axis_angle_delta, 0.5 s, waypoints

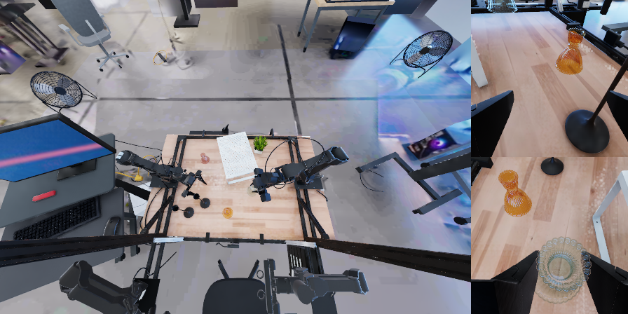R -98 -100 170, -12 66 -74, 98 20 1, 36. L -95 216 109, -41 -83 -38, -91 41 8, 80. Camera -313 -20 1010, 45 3 -89, 2 -100 -2

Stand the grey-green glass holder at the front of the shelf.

right position: 7.0 0.5 6.9; rotation: 0.02 -0.01 -1.00 14.1; gripper: 0.0
left position: 0.0 0.0 0.0
